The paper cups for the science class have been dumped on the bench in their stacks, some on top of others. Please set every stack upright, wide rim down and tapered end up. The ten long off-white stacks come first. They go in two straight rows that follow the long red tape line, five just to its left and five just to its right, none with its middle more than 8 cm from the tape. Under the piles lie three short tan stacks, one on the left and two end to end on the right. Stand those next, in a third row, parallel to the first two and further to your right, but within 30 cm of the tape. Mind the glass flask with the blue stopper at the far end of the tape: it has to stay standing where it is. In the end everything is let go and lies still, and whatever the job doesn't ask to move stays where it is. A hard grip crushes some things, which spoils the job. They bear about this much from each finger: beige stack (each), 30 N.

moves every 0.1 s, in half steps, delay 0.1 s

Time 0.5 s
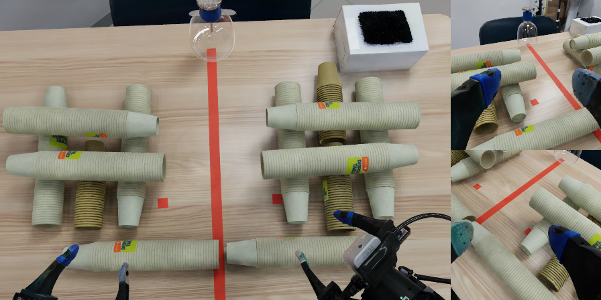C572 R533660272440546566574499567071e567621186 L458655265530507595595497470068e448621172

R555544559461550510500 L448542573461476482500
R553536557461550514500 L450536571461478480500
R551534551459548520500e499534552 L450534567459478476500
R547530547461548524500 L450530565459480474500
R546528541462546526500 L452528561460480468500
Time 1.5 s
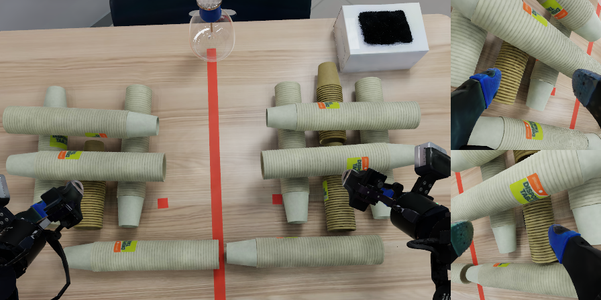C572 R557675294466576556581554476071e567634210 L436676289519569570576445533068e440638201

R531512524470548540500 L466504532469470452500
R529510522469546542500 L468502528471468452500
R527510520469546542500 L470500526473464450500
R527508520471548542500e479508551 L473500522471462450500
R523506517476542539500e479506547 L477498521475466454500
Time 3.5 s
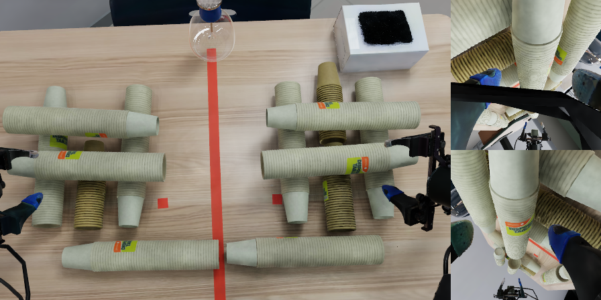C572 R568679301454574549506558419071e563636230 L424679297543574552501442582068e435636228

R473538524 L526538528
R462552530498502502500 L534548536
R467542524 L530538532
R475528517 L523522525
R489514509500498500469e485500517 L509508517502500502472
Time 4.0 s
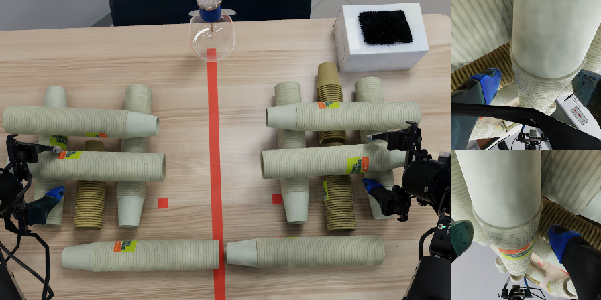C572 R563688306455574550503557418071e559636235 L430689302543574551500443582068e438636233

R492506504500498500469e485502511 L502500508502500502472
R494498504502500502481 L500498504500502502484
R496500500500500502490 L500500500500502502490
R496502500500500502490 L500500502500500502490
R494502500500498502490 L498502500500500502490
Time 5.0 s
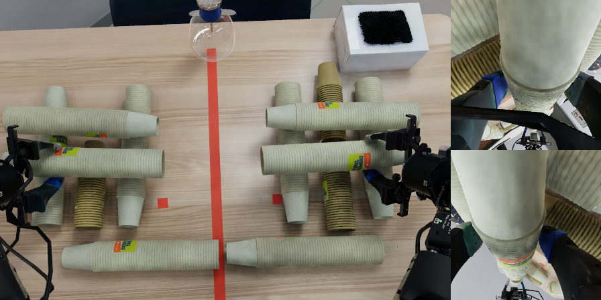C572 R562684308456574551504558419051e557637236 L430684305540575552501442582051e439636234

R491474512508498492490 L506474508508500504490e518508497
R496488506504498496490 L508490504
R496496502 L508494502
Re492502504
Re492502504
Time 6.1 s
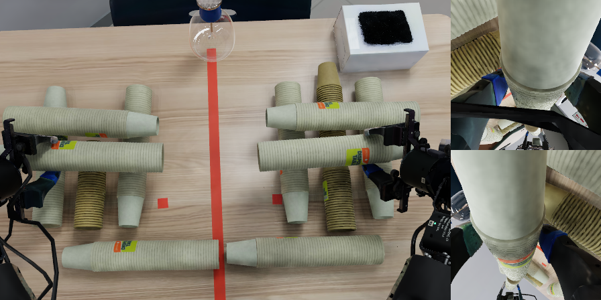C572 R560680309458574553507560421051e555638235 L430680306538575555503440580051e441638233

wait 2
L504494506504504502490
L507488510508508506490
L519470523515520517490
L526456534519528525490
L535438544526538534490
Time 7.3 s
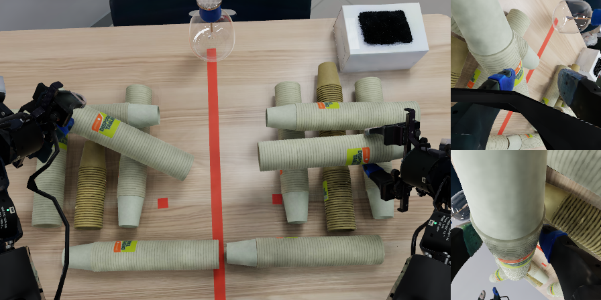C572 R560680309458574553507561421051e555638235 L445658319537570562560431541041e441636237

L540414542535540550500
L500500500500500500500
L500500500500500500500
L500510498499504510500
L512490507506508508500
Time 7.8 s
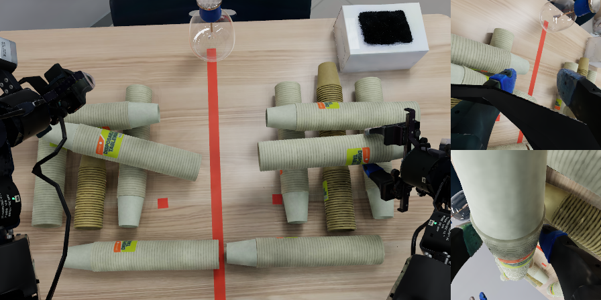C572 R560680309458574553507561421051e555638235 L450650323535568564577441522040e439634240

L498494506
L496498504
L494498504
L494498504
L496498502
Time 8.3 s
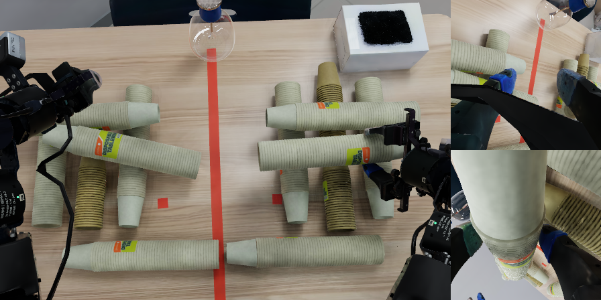C572 R560680309458574553507561421051e555638235 L451649324535568564579441519040e440633241

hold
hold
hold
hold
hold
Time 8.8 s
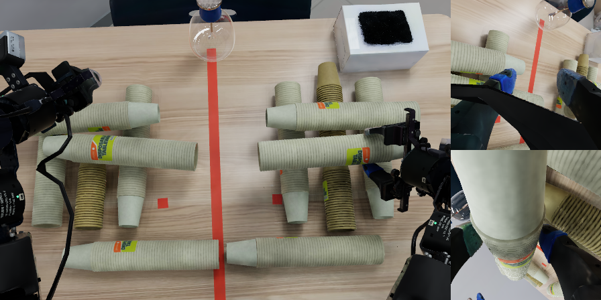C572 R560680309458574553507561421051e555638235 L451648324535568565579441518040e440633241

R494498504502494496490 L498506496498496498528
R487494509506488492490 L498512492496494494528
R469484520513474485490 L495532482489486485516
R454476527517462479490 L494548472483478477500
R438466536526452471490 L494566458480468467500
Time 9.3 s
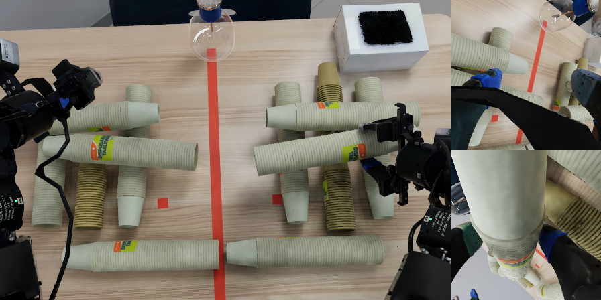C572 R557678312457574552521564426051e555638236 L449651323534568565574438526066e441635239

R430464540532446468490 L495578448476462461500
R425460544536444466490 L496590438474458460500
R421460543536446466490 L496590438474454460500
R421456543540448466490 L499580444478454465500
R419454543544450469490 L501570452480456471500
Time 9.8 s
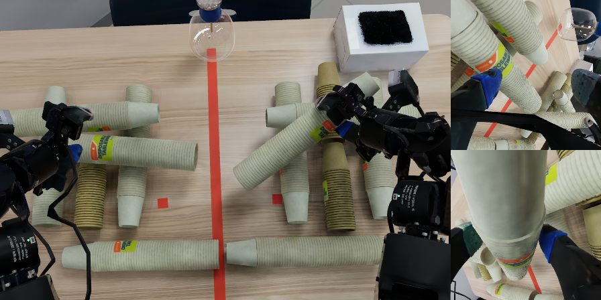C572 R540668322454571553567567467051e554636241 L445668311531569565536428559066e448641228

R417454543546454471490 L506554464483466475500
R415454543550454471490 L506542472487470479500
R415456541552458471490 L505528482491478487500
R420460539554462471490 L509520484492486492500
R428472536554464469490 L506508492496494494500
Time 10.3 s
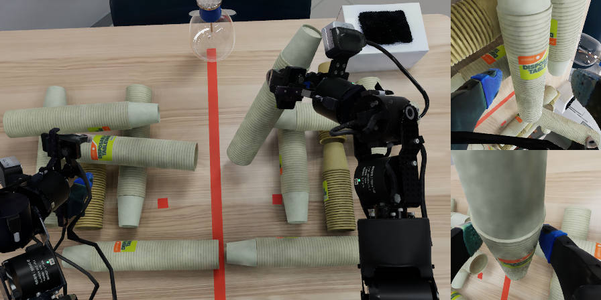C572 R521656333449560562585547524051e551634247 L445678305525571566507431572066e457644223

R434478534554464467490 L502506494
R444500529550468469490 L502504496
R446514525548470473490 L502504496
R463540514529480482490 L502504496
R476554507515488491490 L502502498
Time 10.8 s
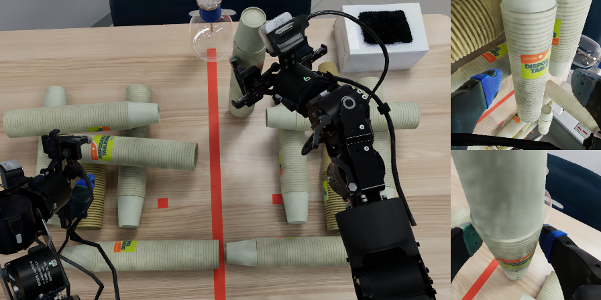C572 R508654341445543571580504560051e549632251 L445679305525571566505431572066e458644223

R490548501504494498490
R494538498
R496520498
R496518496
R494512496
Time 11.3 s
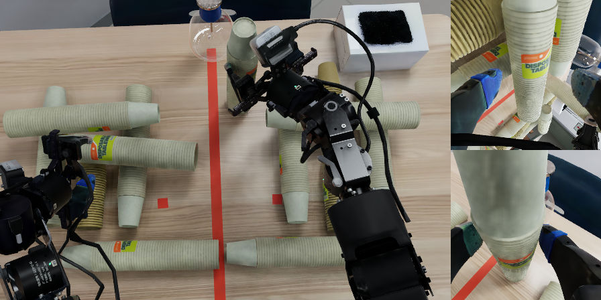C572 R506660343443539572578500562051e547631253 L445679305525571566504431573066e458644223

R494512494
R496512494
R496508496
R496508496
R496508496
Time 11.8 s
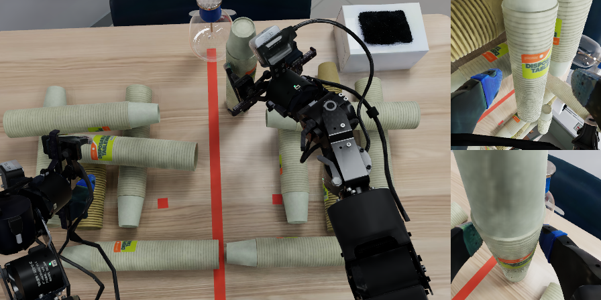C572 R506660343442539572578500563051e547630253 L445679305525571566504431573066e458644223

R498508496
R498506496
R500506496
R500506496
R500506496
R500506498
R500506498
R500504498498500498528 L508512506
R500504498498500498528 L513524513
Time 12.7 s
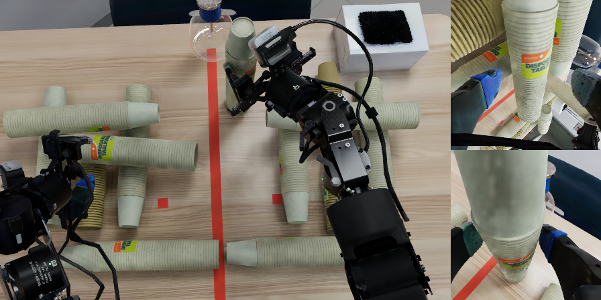C572 R506661343443540572578500563055e547631253 L445680304525572565504432573066e458644223

R500496502500500500519 L523536525
R502484508 L528542540502502498500
R512482495 L524532537
R521480481 L516516531
R542470460502502500493 L509506517500502500473
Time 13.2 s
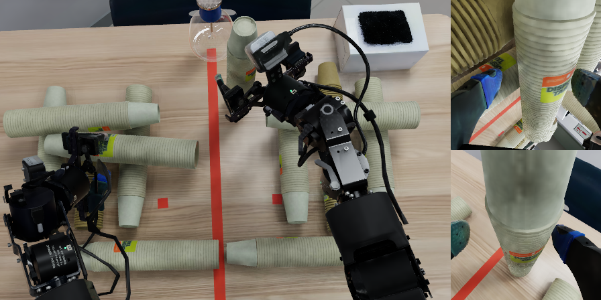C572 R505661340442542570577500564077e549631251 L449689310526571565503432573067e460643228

R558468441502502498493 L506500508500502500473
R561472419497494482500 L504502502500500502484e488500497
R556486407492486465500e582490441 L502506498498500500489e486500493
R540506404487478453500e575478458 L500508496498502502489
R526530403481472445500 L498508494496500502489
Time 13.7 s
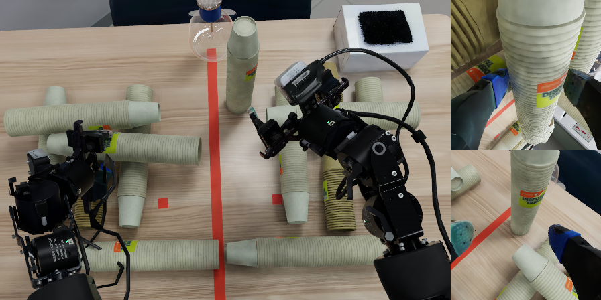C572 R518658322446555564572492569071e562634238 L450688312526570566503431572052e458643229

R514546401477466445500 L500498496
R512550405475464446500 L500488498
R512558401473464448500 L500474498500502502490
R510560396475462448500 L500462500504504502490
R512560395475460452500e516486505 L500454506510512507490
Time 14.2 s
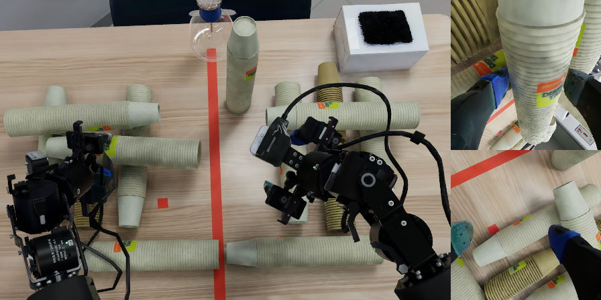C572 R522672297466588534542482589071e570630235 L450687310526573563504434575052e458643229

R510562392475460456500e514486509 L501454510513518513490
R514554403478464463500 L500466508511516513490
R509540418484468469500 L500474508508510508490e478498495
R508532434487474475500 L502482508506506504490
R501526444489478483500e503492514 L500484508506502502490
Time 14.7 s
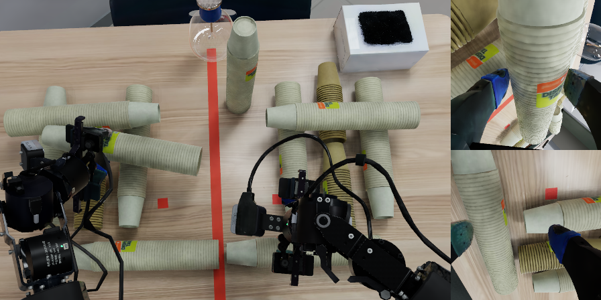C572 R525686274493599509508491599071e572629235 L451681311527572563517432571051e455643227

R500516464495484490500e507486520 L500488506
R505506482498490492500 L502488506
R504500496500496496500 L502488508
L502488508
L502490506
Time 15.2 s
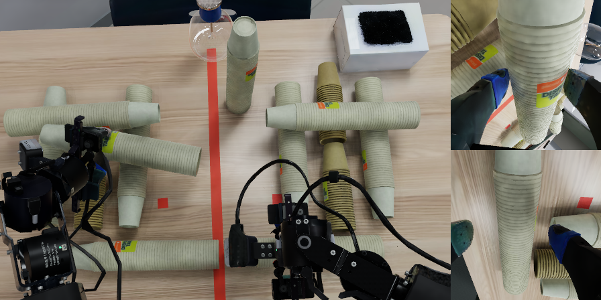C572 R525690265499600503497497600071e572628237 L451681311527572564517431571051e455643227

R502498504 L502494504
R502498504 L502496504
hold
hold
hold
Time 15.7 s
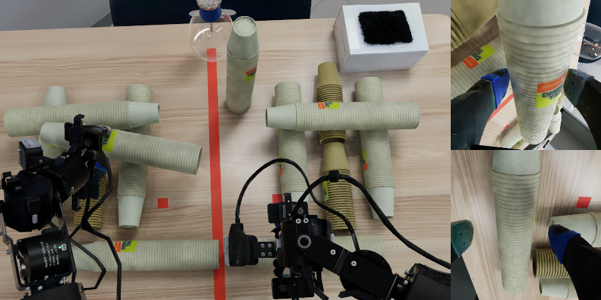C572 R525690266499600503497497600071e572628237 L451680311527571564517431570051e454643227

R500512502 L502494502502506504490
R498524502 L506490504506512508490
R498548502500504500500 L515476513515524523490
R492564502e481510511 L521468517520534535490
R496556496e485506511 L533464524525540544490
R500536498 L534464530529542548490
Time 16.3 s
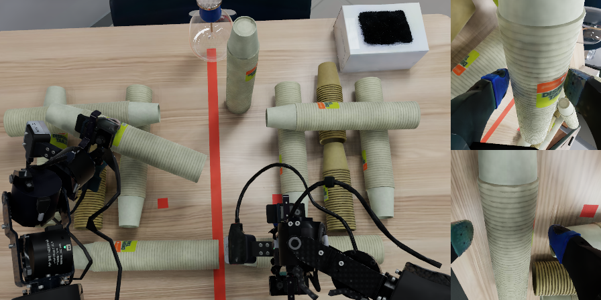C572 R525699266500600504498496600071e570629237 L455675314527569567542429557051e452643227

R498514506502502500469 L540462540535540548490
R496506500500500500469 L539460546537538546490
R496504500500500502482 L545460549541536545490
R496504498500500502490 L547460551546534543490
R496504498500500502490 L551464549548530541490
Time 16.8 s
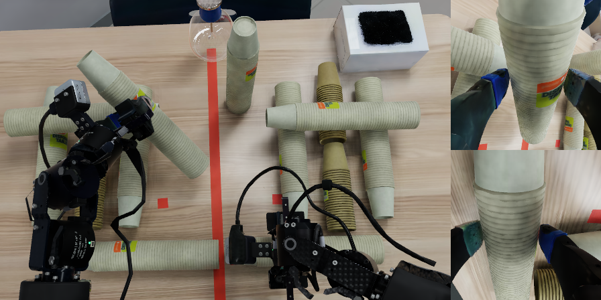C572 R526702267500600504498496600051e569630238 L466666324527556579581443513051e450642229

R496504500498500502490 L551464549552528539490
R496488500 L549468549552528539490
R496474500500500500490 L545474547550528539490
R494460502500504504490 L540488542546526539490
R499452512502512506490 L536500540544524539490
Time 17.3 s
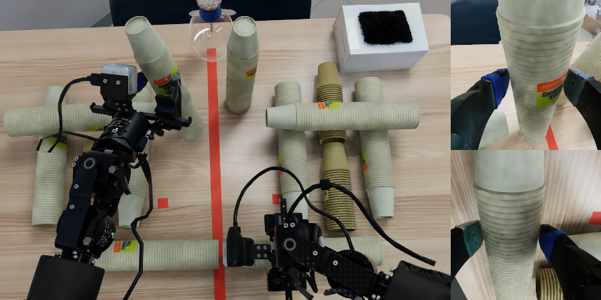C572 R524699265499600502498498600051e569629238 L477659335533528590594479472051e450639236

R503460516504514506490 L524524529531516526490
R501470514502514506490 L517538521517510513490
R502484508500508502490 L511536511506504504490
R502492508 L510524505
R500498504e503492510 L508516500
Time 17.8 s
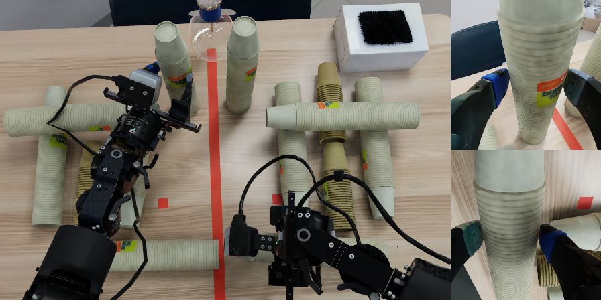C572 R524693267496600502506498600051e572627238 L481665340538515591592500462051e453636244

R500498504e503492510 L506514496
R502498502 L504514496
L504514496
L504512494
L504512494
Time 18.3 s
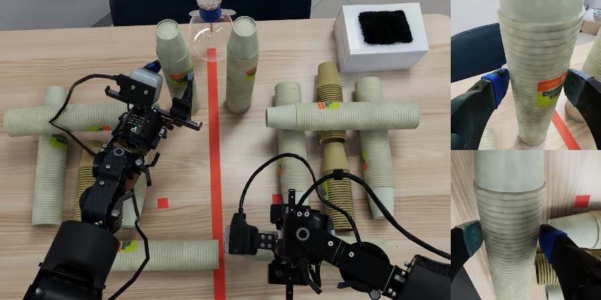C572 R525692268497600503507497600051e572627239 L481665341538514591592500461051e454635245

L504512494
L502512494
L502512496
L502510496
L502510496
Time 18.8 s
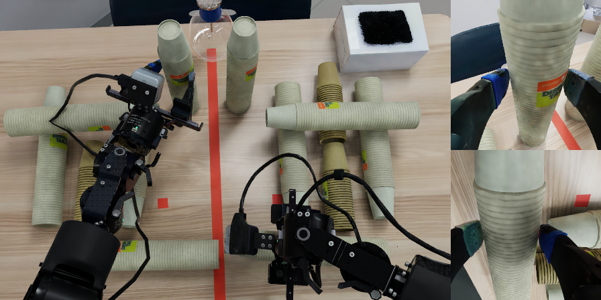C572 R525692268497600503507497600051e572626239 L482665341538514591592501461051e454635245

L500510496
L500510496
R500496506500508504490 L500510496496500502527
R497494510500518508490 L500508496496500502527
R494484526499536518490 L498496500502500498519
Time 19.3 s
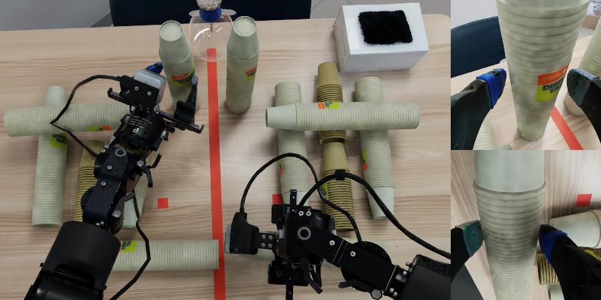C572 R525692268495600503510498599051e572626239 L482668340539519590592500461066e454635245

R490476533497550524490 L498480508508500498500
R491468548498560530490 L492478494506500498500
R485466549498562536490 L485480479
R484460559502560542490 L471482446502500502493
R478456563503556546490 L454490423498498504493
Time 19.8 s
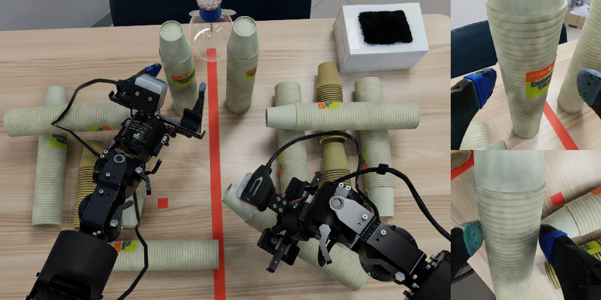C572 R520684278471595509553508585051e575625237 L483665337541516590591500458076e451637241

R476448571509550551490 L447500421489504523500
R473446577517546553490 L440518432479508545500
R473444581527540552490 L440518462479512559500
R471444580533536552490 L443522483478512565500
R471442578545526545490 L450518497480514567500
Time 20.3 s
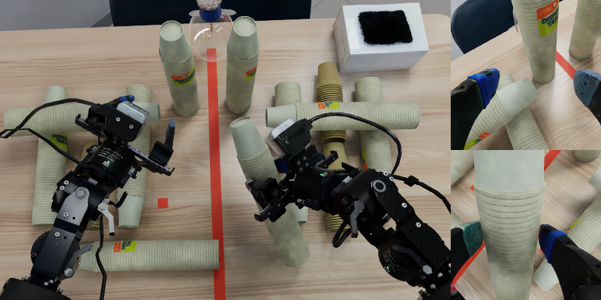C572 R513670297441570540574527562051e575626233 L471669322536542583585521452071e437637228

R473442577558520537490 L455508507482514565500
R478446571564514528490e459536486 L457506512484512565500
R482452565565512520490e450536495 L459504512484512565500
R486468559561514514490 L459504510484512565500
R489486555558514509490 L457502510486512565500
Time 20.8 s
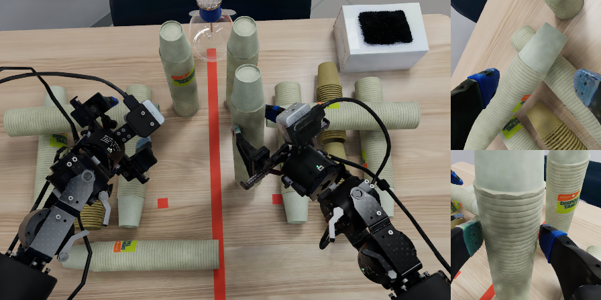C572 R508656316436521574577513563051e567633230 L460676321510573568556552436071e433632236

R492518542538510504490 L459502508486512565500
R492546528518506501490 L466502506486514563500
R497546514506502500490 L474500506489514553500
R496536504 L478498505489512545500
R498514500 L486496505494508530500
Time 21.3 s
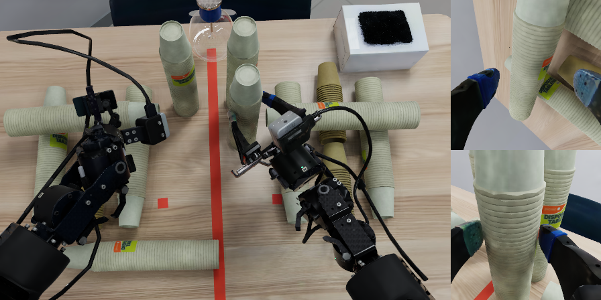C572 R508662323441501581581499559051e557637236 L449679320474578557516562423071e435629244

R494506498 L494494506499504518500
R494504498 L498494506500502508500
R494504498 L502496504e497492510
R494502498 L502494506
R494502498 L500494506
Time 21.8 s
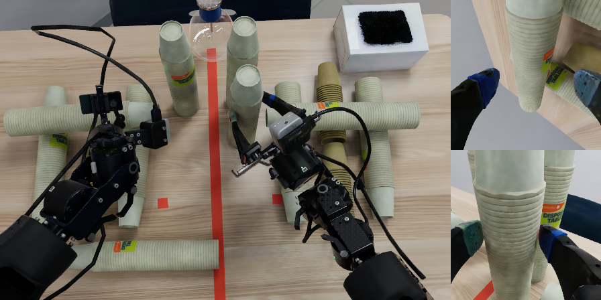C572 R508662324441500581581500559051e556637236 L448679319467576556506561421071e437628246

R494502498 L498492506
R496502498 L500496504
L500496502
hold
hold
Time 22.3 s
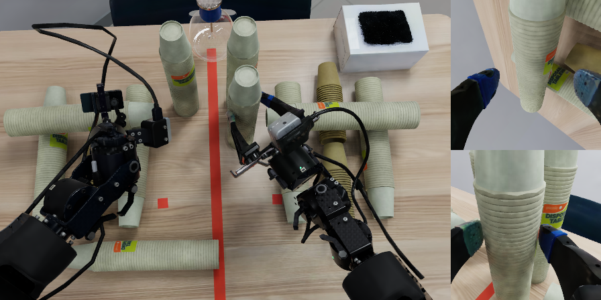C572 R507662324441500581581500559051e556637236 L448679320467576556506561421071e437628246

hold
hold
R500500500500500500528 L497510510
R500500500500500500528 L493522518
R500500500500502500519 L486540527
L488550537
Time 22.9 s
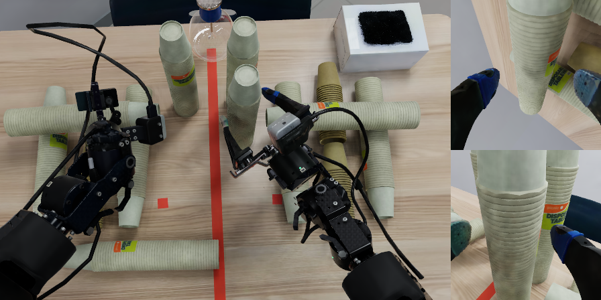C572 R507662323441500580580500559076e556637236 L445682322466576556507561421071e438627248

R511494487 L490538531
R524490473 L499522522
R551488447498500494493 L507508514502504500469
R572482430497500490493 L506504504500504500469
R575496446492494465500 L504500502500502500481
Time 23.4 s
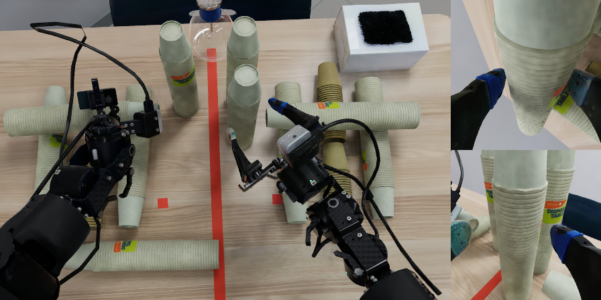C572 R512660316439502579579499561073e562636231 L443689327466576556507561421055e444626252

R570512472487488443500 L504502500500502500490
R566518504486488431500 L504502500500502500490
R559524520486488429500 L504502500498502500490
R550524529486490431500 L504492500
R550528529486492429500 L504478502
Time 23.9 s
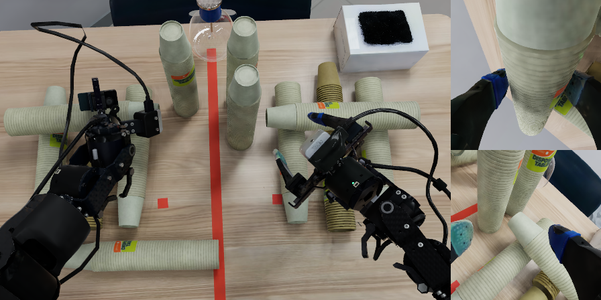C572 R528667312445544571565470569071e577626228 L443689328467576556506561421051e443626252

R550526527488496429500e494494538 L502460500
R552524527488498429500e484500539 L496446500502504502490
R549522525488500431500 L494454500504506502490
R549520525488500429500 L494470498504504502490
R551518519488500429500 L494486498
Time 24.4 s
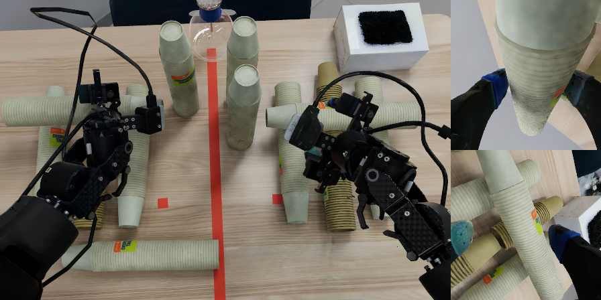C572 R542675318484577561535446577071e575624238 L445680327469575558502562421051e439625251

R549514517490500429500 L496496498e488486505
R541510510494500440500 L496500498e490486505
R534508508493498448500 L494492504
R526506506496498464500 L494490506
R516502505499500478500 L496494502
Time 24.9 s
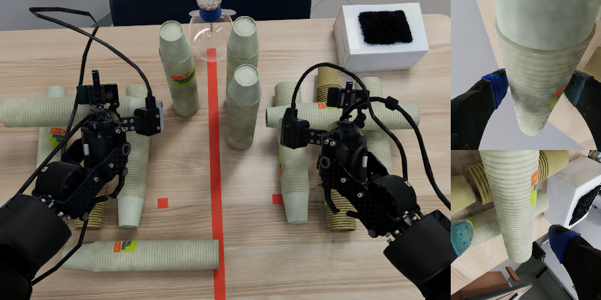C572 R552679321527579555503442582071e568625247 L445680327470576557502561421051e437623251

R510500501499500490500e501490512
Re503488510
R502496502
R508496502
R506496500
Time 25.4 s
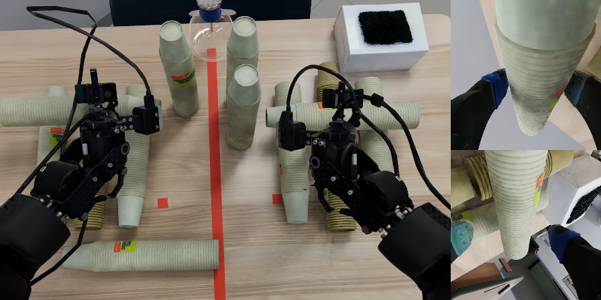C572 R553679321531578554497444583071e567624249 L445679327469575558502561421051e437623251

R506498500
R506498500
hold
hold
hold
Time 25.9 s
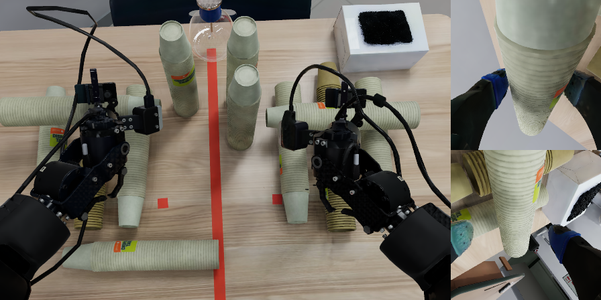C572 R554679321532578554498443582071e567624249 L445679327469575558502561421051e437623251

hold
R504510508 L508494498500506498490
R505520516500502500500 L514488495498512496490
R514536529 L533472490503516484490
R510550537500504502500 L545458487506518472490
R514540527 L559448485511512453490
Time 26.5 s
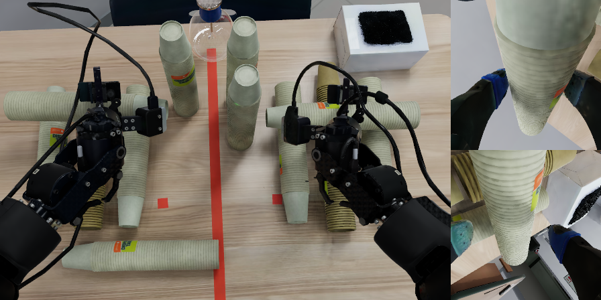C572 R556684325533577554499443582071e564624251 L450674326480576562500564423051e433622249

R511528517 L561444484512504441490
R503512510500500500469 L561442484512500433490
R498506504500498500469 L561446484510498430490
R494502502500498500481 L557452483508496430490
R494502500500498500489 L559458483506496430490
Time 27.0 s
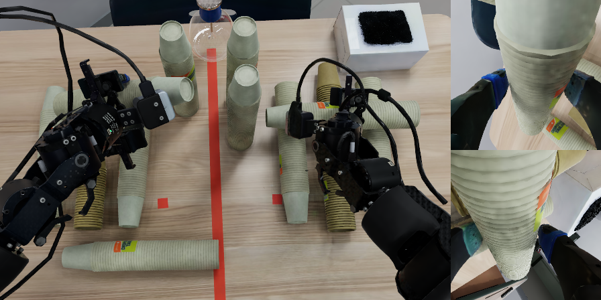C572 R559688328534577553500443582051e559624254 L467658324522567571534563430051e426622242

R496502500500500500489 L555470483500494430490
R496502500500500500489 L553480481496492430490
R494488502 L547502483492488431490
R494474500500500502490 L547518481488486431490
R502456500500492494490e534480498 L543542486484482435490
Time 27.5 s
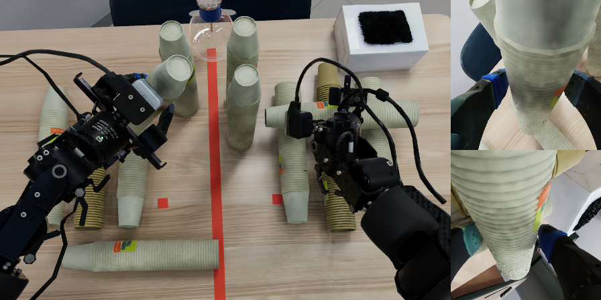C572 R557688328533578553500444583051e560624254 L478650322550543575569532435051e427627236

R520446497501486484490e544474495 L535556492483480441490
R520456497503484482490 L526564500490484461490
R508474496503488488490 L518564505497488478490
R504488498500494494490 L512550503501494490490
R506494498 L510538497
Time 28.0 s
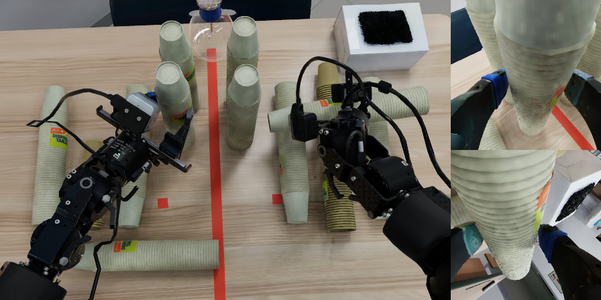C572 R559679327534574557487443581051e566621253 L483662323552530580583502445051e435635232

R506496500 L508520494
R506496500 L506508496
R506496500 L504504496
R506496500 L504504496
R504498500 L504502496
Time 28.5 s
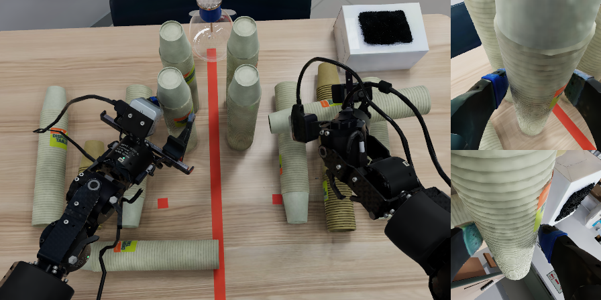C572 R559679327535574557486444582051e567621253 L483665323551530581584501446051e437636233

L504502496
L504504496
L504502498
L502502498
hold
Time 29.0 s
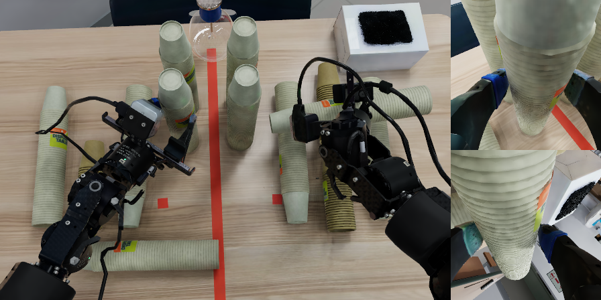C572 R559679327535574557486444582051e567620253 L484665322552529580584501446051e437636233

hold
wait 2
R498498498500492494490 L500500500500500500528
R496498494501484490490 L500498500500500500528
R483494479500470492490 L500500500498500500519
R474490468502458494490
